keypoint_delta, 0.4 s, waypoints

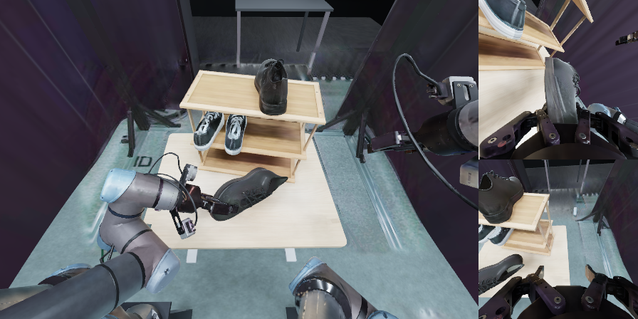R 364 341 293, -3 88 47, 100 2 1, 87. L -26 534 228, 80 59 9, 53 -63 -57, 61. Camera 746, 1 79 61, 100 -1 0

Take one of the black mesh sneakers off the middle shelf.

R500500500496499500505500500 L459561551433529395506482363
